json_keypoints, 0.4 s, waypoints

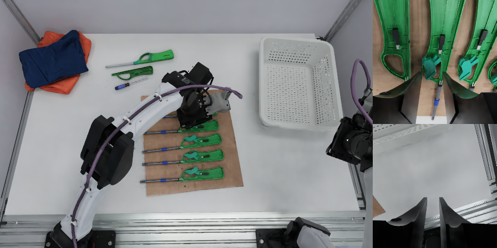R 226 -400 185, 45 -20 -87, -40 -92 0, 20. L 373 -7 36, 2 -29 -96, -99 -17 3, 26. Camera 10 10 870, 39 -2 -92, -1 -100 1
{"right": {"points": [171.9, -375.8, 289.2, 233.8, -381.4, 184.6, 218.2, -417.7, 184.8]}, "left": {"points": [370.1, 27.7, 150.3, 350.2, -11.3, 36.2, 395.5, -3.6, 34.9]}}

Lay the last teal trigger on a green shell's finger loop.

{"right": {"points": [171.5, -376.6, 288.8, 233.5, -382.2, 184.4, 218.4, -417.5, 184.4]}, "left": {"points": [365.6, 36.1, 184.8, 346.8, -3.1, 70.6, 391.5, 4.6, 69.7]}}
